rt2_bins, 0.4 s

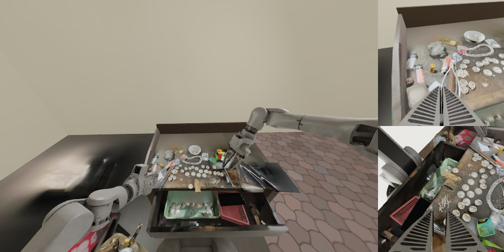R 443 -180 114, -25 43 -87, 87 50 0, 26. L 427 230 65, 71 -20 -68, -27 -96 0, 3. Base. Camera 50 32 661, 84 0 -55, -1 -100 -2

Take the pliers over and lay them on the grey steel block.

0 128 128 128 128 128 128 199 120 107 151 130 131 59 255 128 128 128
